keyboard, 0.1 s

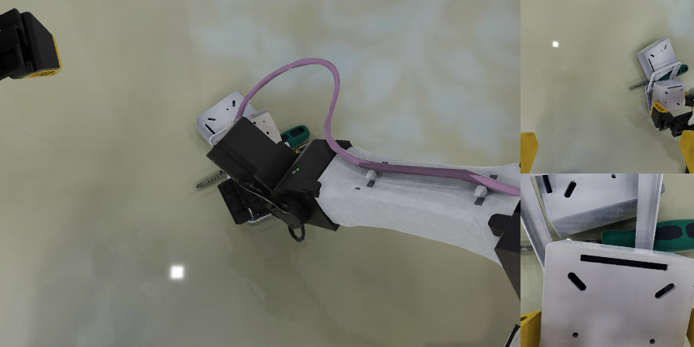R 15 681 314, -10 86 51, 90 -14 41, 89. L -265 446 317, 27 91 32, 92 -34 20, 94. Camera 730, 0 90 43, 100 0 0

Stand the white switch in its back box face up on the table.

R> r4 x18 L> d2 w1 k1 l1
